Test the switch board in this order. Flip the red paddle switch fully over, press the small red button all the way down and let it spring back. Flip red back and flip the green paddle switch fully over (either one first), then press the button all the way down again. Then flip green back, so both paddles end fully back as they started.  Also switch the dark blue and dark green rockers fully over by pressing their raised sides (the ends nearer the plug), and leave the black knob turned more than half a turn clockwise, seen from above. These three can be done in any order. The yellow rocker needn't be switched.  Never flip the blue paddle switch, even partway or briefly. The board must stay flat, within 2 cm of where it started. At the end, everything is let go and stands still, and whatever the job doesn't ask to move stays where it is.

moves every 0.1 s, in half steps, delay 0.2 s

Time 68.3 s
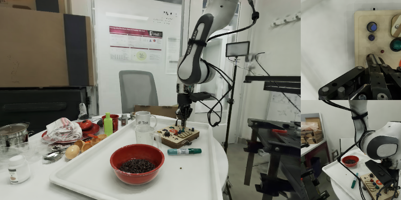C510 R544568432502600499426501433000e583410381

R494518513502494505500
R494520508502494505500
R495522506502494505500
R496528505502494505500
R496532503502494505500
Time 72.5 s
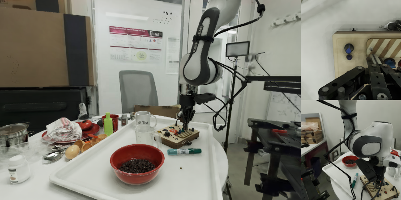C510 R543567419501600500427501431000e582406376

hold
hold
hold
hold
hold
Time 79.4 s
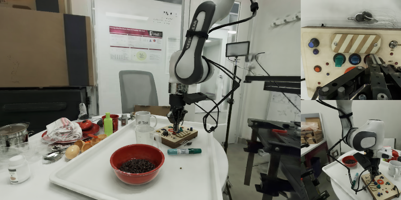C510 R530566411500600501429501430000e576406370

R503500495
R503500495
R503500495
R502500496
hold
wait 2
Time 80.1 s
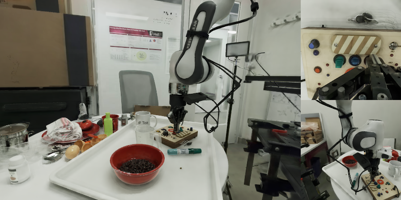C510 R531566411501600500429501430000e577406370

hold
R496498500
R494496504500506500500
R489490508
R484484515
R491470524
R498460532
R514468555
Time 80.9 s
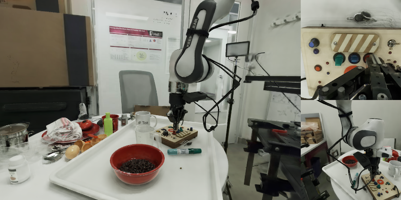C510 R530564411500600501428500431000e577405370

R527482575
R525494565
R527518570
R524534571
R517542566
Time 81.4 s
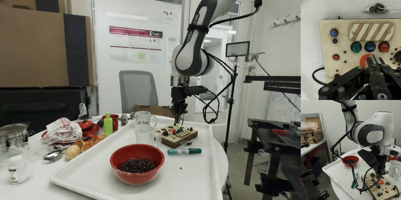C510 R534559420500600501426500433000e582402372

R518550564
R519554558
R514550549
R510550540
R502548532
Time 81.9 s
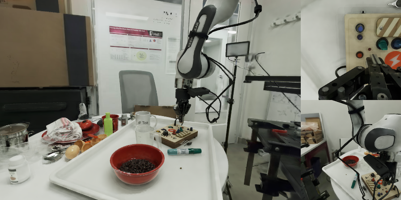C510 R541562430501600501426501433000e584405378

R495542524
R489538519
R486536516
R484536515
R486538516
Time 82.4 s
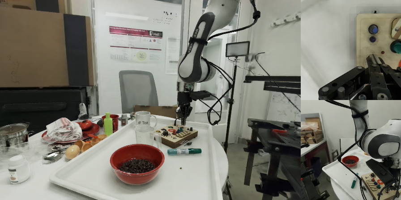C510 R544566433501600499426501433000e585409381

R487538514
R488538512
R488538512503496504500
R488538512503496504500
R488536512
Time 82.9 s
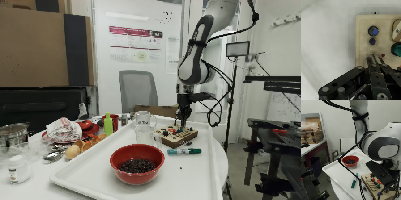C510 R544569433502600499426500433000e584410382

R488536512
R488534512
R488534512
R489534510
R491534509
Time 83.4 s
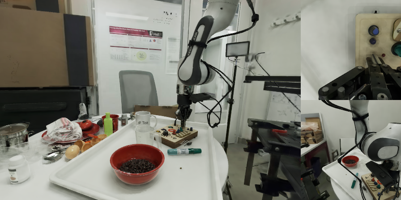C510 R543569433501600499426500432000e584411382

R492534507
R496534505
R496534503
R496532503
R499532502
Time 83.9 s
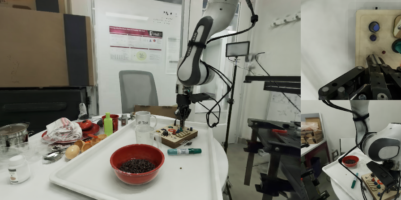C510 R542569434500600500427500431000e584411382

R499532502
R495500496
R494468488
R482458482
R470448475
R460454468
R455464463
R467484462
R480500468498504495500
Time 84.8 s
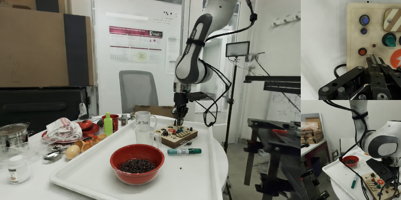C510 R537567432498600501428499430000e583410381

R492502479498504495500
R510500483498506495500
R519494487500506496500
R521490488501506498500
R524484487501506498500
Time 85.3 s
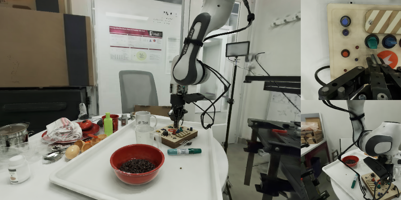C510 R533569427499600500429499430000e580411379

R526482483
R527478484
R528474482
R531472481
R528474482501506498500
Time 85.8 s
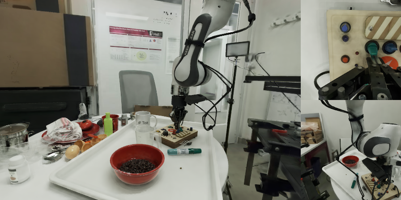C510 R535570426499600500429499430000e580411379

R527474484500506496500
R525474485500506496500
R525474485500506496500
R525474485500506496500
R525474485500504496500
R521476488
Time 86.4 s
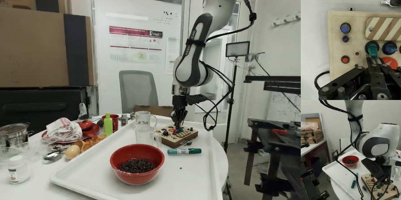C510 R536569425499600500429499430000e581410379

R513480491
R505486494
R500492496
hold
hold
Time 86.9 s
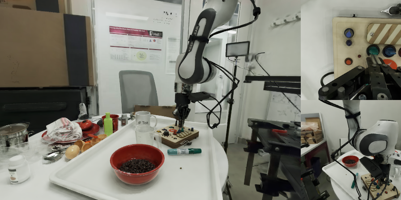C510 R539566424500600501428501431000e581407377

R496504503
R498504504
R498504504
R496504503
R496504503
R496504503
R496504505
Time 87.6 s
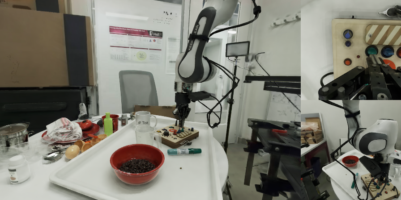C510 R539566423501600500427501431000e581407376

R496504505
R496506505
R496506505
R498506504
R498504504
R498504504
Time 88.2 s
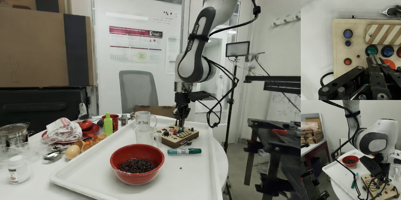C510 R539566423501600500427501431000e581407376

hold
hold
hold
hold
hold
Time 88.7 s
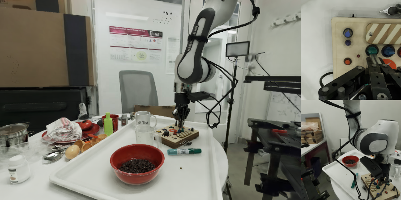C510 R538566424501600500428501431000e581407377

R483496516499504502500
R468494531499506502500
R456494541
R453496542
R459500536
R468502525
R479508521
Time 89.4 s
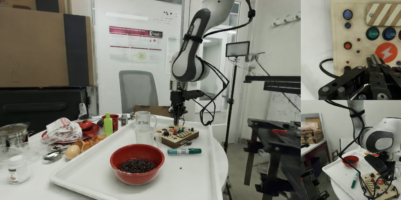C510 R533565430500600501427500432000e580409377

R486510520
R491510518
R493510519
R495508515
R498512510
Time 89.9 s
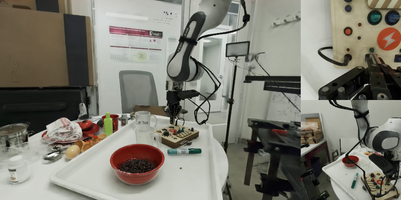C510 R529565434499600501426500432000e579412379

R501516507
R502514501
R502510501
R500504500
hold
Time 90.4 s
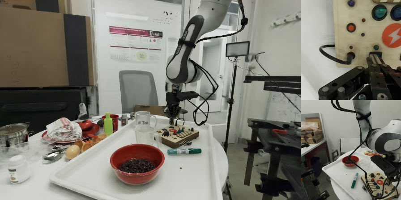C510 R529567436500600501426500433000e579414380

hold
hold
hold
hold
hold
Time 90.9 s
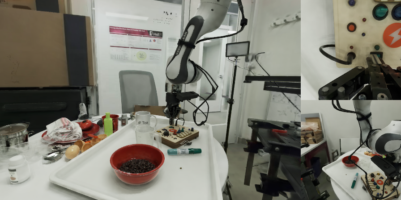C510 R529568436500600500426500433000e579415381

hold
hold
hold
hold
R500504500
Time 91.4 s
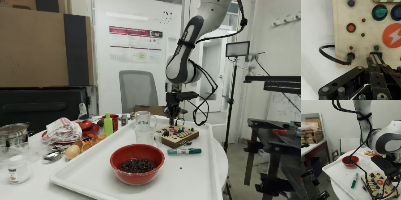C510 R529568436500600500426500433000e579415381

R501510498
R500514500
R501516503
R499518506
R498518508
R498520508
R501522507
R502520505
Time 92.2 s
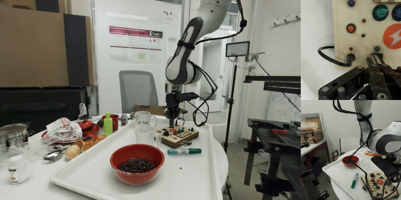C510 R529569436500600499426500433000e579416381

R501520503
R500520500
R500520500
R500520500
R500520500
R501520498
R501520498
R504494491
R509468482
R492460461
R480454444
R479456441
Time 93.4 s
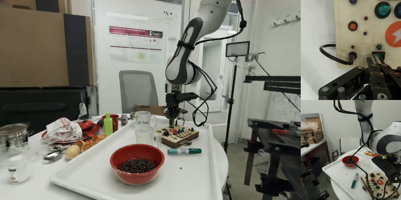C510 R529569437500600500426499433000e579416381

R477470445
R480482453
R483492461
R488496470504504497500
R491498476504504497500
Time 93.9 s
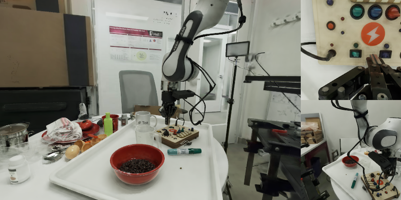C510 R522565430499600499427498431000e577413378

R493500481504504497500
R499506488504506497500
R502512496504506497500
R502516501504504497500
R500516504504504497500
